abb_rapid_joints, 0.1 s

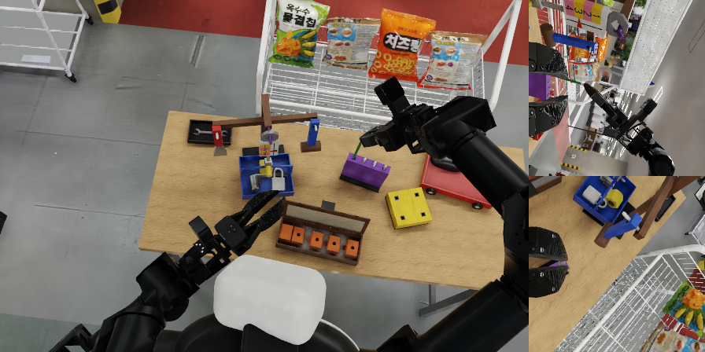R joints 55 -137 -51 -85 -100 47 18, 587 -209 247, 34 36 -87, 69 -73 -3, 7. L joints 15 40 -26 -134 41 1 -1, 390 1 270, 71 -70 9, -69 -67 27, 27. Camera -8 16 1328, 39 2 -92, 9 -100 2
T_ROB_R: MoveAbsJ [55.0,-136.7,-51.1,-84.6,-100.5,47.1,18.0], vmax, fine, tool0;
T_ROB_R: g_MoveTo 6.9;
T_ROB_L: MoveAbsJ [15.1,40.1,-26.0,-134.5,40.8,1.0,-0.9], vmax, fine, tool0;
T_ROB_L: g_MoveTo 27.2;

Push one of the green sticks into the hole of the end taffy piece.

T_ROB_R: MoveAbsJ [53.2,-128.4,-52.2,-88.6,-106.7,47.7,19.7], vmax, fine, tool0;
T_ROB_R: g_MoveTo 0.0;
T_ROB_L: MoveAbsJ [9.2,39.1,-29.0,-125.5,44.6,-4.1,-20.1], vmax, fine, tool0;
T_ROB_L: g_MoveTo 21.8;
